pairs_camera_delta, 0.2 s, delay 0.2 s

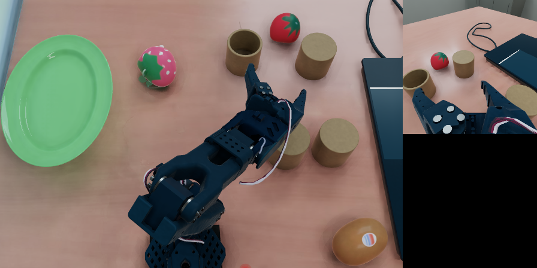R 127 -67 643, 58 -49 65, 78 57 -26, 74. Camera 650, 0 -45 -89

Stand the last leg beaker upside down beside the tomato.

position x=-41 y=-47 z=+55 rotation rx=+11.9 ry=+0.8 rz=-15.6 grip=+5
